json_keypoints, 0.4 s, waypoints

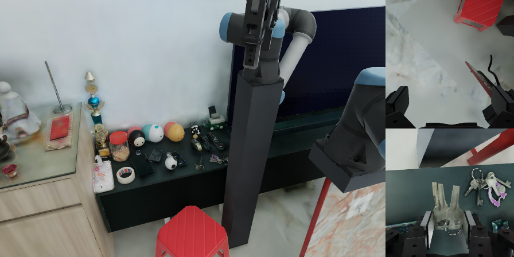R -85 -453 338, 25 15 -96, 97 -7 24, 31. L 334 249 1057, 1 1 -100, -66 -75 -1, 85. Camera 562 623 1212, -24 -77 -59, -96 29 0
{"right": {"points": [-114.9, -470.5, 453.2, -109.3, -451.1, 332.3, -60.4, -454.7, 344.5]}, "left": {"points": [333.4, 247.9, 1177.3, 299.3, 209.8, 1056.7, 369.0, 288.3, 1057.9]}}

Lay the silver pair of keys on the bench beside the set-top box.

{"right": {"points": [-114.6, -470.9, 331.4, -94.1, -452.4, 214.2, -74.7, -453.8, 219.1]}, "left": {"points": [333.4, 247.9, 1177.2, 299.3, 209.8, 1056.6, 369.0, 288.3, 1057.8]}}
